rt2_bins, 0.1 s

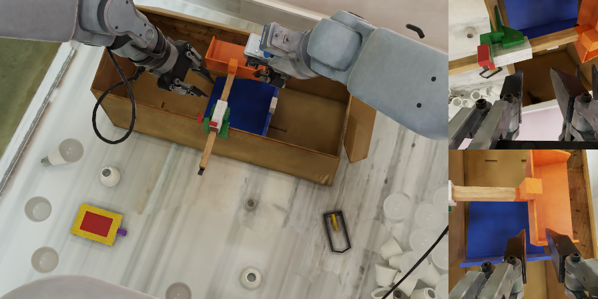R 580 63 255, 19 43 -88, 97 3 22, 21. L 494 140 293, 12 -52 -85, 98 -8 19, 27. Camera 110 -14 1211, 29 9 -95, 30 -95 0

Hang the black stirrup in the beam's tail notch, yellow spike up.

0 123 127 130 126 125 134 99 128 128 128 128 128 128 185
